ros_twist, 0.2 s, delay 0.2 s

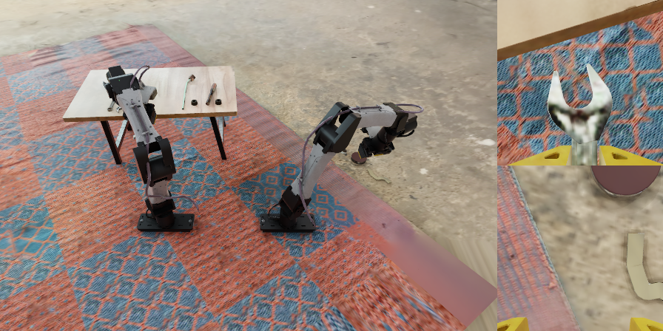R 237 -548 139, 37 9 -92, 23 -97 0, 44. L 215 272 316, 56 -10 -82, -22 -98 -3, 11. Camera -741 -84 990, 73 0 -68, 0 -100 0

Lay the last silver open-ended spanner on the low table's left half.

right_twist: {linear: {x: 0.000, y: 0.000, z: 0.000}, angular: {x: 0.00, y: 0.00, z: 0.00}}
right_gripper: {position: 0.045}
left_twist: {linear: {x: 0.168, y: 0.249, z: 0.053}, angular: {x: 0.03, y: -0.05, z: 0.51}}
left_gripper: {position: 0.000}
